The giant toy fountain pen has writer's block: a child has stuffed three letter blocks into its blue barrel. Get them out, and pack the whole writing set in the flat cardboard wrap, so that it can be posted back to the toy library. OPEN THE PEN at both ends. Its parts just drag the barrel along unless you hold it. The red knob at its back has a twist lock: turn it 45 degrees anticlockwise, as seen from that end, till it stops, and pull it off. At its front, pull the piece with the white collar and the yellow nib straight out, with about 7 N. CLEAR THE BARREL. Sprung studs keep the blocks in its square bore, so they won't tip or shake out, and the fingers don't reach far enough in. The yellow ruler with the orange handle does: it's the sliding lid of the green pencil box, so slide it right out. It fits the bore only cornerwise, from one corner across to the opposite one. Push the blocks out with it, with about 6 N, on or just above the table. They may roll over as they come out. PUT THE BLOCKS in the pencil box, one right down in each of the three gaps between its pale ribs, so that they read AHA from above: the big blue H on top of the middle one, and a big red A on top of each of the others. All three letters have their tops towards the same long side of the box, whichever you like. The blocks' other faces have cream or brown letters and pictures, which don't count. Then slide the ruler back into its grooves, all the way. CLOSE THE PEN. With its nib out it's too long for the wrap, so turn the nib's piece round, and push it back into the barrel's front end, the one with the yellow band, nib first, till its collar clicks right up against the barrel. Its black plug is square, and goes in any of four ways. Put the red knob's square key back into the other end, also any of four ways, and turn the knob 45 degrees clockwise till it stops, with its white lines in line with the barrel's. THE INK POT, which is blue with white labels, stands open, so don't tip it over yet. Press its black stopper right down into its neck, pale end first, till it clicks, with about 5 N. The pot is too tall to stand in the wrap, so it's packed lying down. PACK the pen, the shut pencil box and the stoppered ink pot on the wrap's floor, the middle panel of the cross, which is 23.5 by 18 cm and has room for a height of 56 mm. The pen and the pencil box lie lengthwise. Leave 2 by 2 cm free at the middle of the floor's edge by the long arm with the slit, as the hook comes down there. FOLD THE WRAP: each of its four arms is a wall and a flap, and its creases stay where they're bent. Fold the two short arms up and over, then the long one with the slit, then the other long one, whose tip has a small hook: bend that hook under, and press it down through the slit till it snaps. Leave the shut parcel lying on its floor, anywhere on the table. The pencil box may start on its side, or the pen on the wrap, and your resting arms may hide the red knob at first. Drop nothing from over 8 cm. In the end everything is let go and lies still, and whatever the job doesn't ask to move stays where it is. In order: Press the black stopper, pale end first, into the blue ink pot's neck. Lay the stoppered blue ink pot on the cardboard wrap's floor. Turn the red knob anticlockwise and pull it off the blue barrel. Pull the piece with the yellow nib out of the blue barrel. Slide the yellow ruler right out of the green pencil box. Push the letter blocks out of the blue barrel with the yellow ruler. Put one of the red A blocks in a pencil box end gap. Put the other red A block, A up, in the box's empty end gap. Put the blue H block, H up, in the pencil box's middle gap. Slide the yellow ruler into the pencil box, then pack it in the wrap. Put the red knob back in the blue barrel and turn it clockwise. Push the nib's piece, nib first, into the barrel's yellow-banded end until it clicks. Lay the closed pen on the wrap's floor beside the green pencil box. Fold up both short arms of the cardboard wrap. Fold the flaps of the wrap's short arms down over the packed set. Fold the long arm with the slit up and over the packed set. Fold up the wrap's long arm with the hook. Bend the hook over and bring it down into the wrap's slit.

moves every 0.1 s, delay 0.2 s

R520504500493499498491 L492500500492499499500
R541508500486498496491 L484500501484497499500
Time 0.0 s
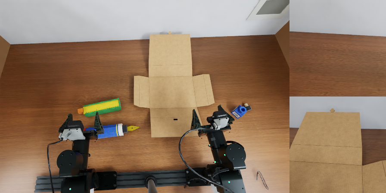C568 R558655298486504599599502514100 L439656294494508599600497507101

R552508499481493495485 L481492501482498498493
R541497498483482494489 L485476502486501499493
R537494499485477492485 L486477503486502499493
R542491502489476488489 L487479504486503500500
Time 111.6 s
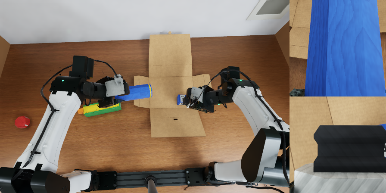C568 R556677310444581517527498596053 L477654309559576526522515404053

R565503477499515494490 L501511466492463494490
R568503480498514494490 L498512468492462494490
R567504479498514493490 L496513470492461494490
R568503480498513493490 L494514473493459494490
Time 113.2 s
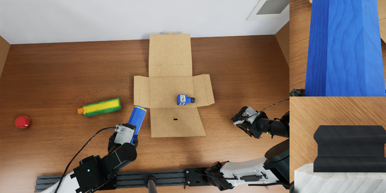C568 R610694293466586537570497571053 L484678277527570566594496466053

R496504495 L482538503503494507490
R496504495 L483529503503494507490
R497503495 L483524503503494507490
R497503495 L483522503503494506490
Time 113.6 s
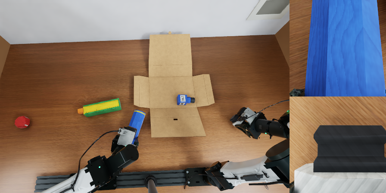C568 R609695292465586537570498571053 L483691276525571565594497467053

R498502495 L486515502502495505490
R498502496 L489510500500497505490
R498502496 L490506500501497504490
R498502496 L490506501501496504490
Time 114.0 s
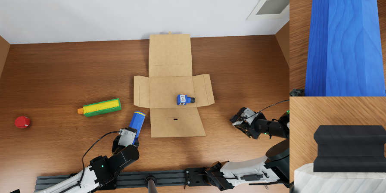C568 R609695292465586537570498571053 L483694276525572565594497467053

R498502496 L490504503503496504490
R498502496 L489504503503495504490
R498502496 L489504503503495504490
R499501496 L489504504503495504490
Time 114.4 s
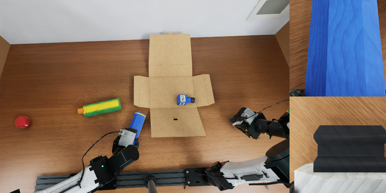C568 R609695292465586537570498571053 L483694276526572564594497466053

R500500497 L489504504503495504490
R501500498 L489504504503495504490
L489504504503495504490
L489504504503495504490
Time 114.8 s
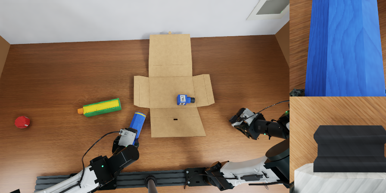C568 R608695291465586536570499571053 L483695276526573564594497466053

L489504503503495504490
L489504503503495504490
L489503504503495504490
L489504504503495504490
L489503504503495504490
L489503504503495504490
L489503504503495504490
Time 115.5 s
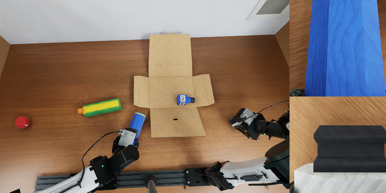C568 R608695291465587536570499571053 L483695276526573564594497466053

R500500500500500501526 L489503504503495504525
R500500500500500501526 L489503504503495504525
R500500500500500500521 L489503504503495504521
L491503503502496503500
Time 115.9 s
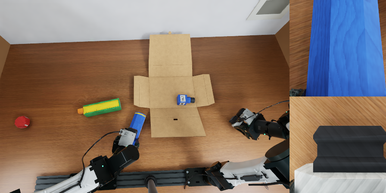C568 R608695291465587536570499571077 L483694276525572565594498467077

L493503501501497502500
L495504499
R503483500 L497483497501499500500
R507465501501500498500 L499462494502500498500
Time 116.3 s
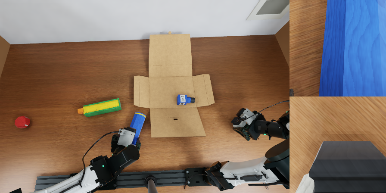C568 R609695291466587536570498571077 L481694277521571567595500470077

R506452506503502497500 L501445498503501495500
R506448513506504495500 L502440504503501494500
R493462512504512499500 L491459512497508503500
R483474512504521502500 L484476518491515510500
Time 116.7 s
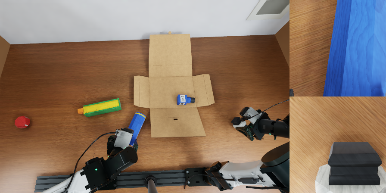C568 R608684290467587537571497570077 L478683275520572566595502470077

R475479512503527505500 L483484520488524514500
R471481510502530508500 L488485518486532514500
R472480512502532510500 L491486518486536513500
R473480512502533510500 L492485519486538511500
